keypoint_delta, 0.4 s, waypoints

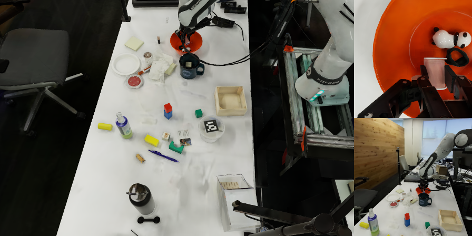R 58 1015 1042, 1 100 2, -85 2 -52, 28. Camera 1056, 1 88 47, 100 -1 0

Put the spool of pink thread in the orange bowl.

R493504502508501501488500487
